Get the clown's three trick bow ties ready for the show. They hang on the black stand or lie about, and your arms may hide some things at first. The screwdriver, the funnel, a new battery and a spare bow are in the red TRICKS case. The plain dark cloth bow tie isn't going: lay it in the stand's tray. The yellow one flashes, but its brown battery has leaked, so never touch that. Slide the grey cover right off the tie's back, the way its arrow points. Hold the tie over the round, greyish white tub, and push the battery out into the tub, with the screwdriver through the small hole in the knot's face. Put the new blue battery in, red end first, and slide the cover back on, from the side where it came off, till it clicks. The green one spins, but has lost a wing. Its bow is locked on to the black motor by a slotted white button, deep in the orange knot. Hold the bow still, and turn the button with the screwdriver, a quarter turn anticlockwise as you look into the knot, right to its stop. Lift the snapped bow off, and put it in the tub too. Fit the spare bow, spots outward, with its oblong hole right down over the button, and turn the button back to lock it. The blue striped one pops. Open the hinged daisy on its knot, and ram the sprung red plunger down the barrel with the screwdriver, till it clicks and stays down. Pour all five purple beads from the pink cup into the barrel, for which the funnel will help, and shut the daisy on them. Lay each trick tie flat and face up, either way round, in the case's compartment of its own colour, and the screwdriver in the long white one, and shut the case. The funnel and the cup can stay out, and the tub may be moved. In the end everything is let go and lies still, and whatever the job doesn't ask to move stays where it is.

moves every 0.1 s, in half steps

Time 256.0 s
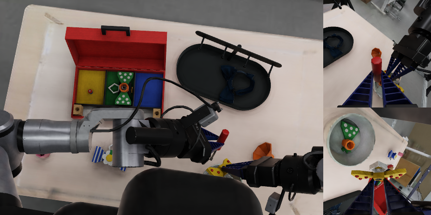C579 R539772262425566502437429467022e602693201 L537754279579560505536460416018e418698271

R513508490516488488490 L555494490494514501490
R512508488518486487490e498496482 L557494486492514502490
R513510490516488488490e498496482 L557490489493514500490
R502502496509494495490 L529498498497506499490
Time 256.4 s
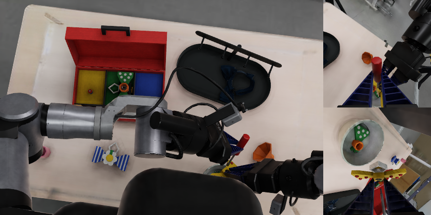C579 R541773260430571503435439455022e603692198 L548752276580560494528455415018e429694278

R507518496507494493490 L518508496498504501490e522504501
R507528493511492491490 L518512487497506502490
R508530490511494491490 L520510487496504500490
R504518495506496494490 L511508495
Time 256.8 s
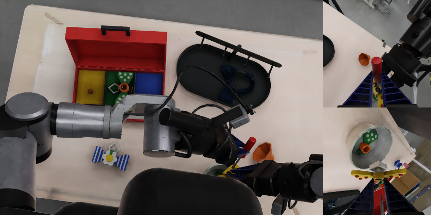C579 R542778259434575505434446448022e602692197 L552753274579560490525454415018e433695278

R501508497 L500512493
L496514493
L495516491
L496514493
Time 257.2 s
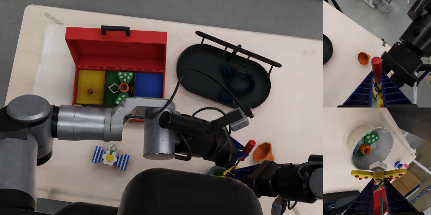C579 R542778258434575505434446447022e602692197 L551755272579560490525454415018e433696277

L496512493
L495512496
L497512495
L497512495
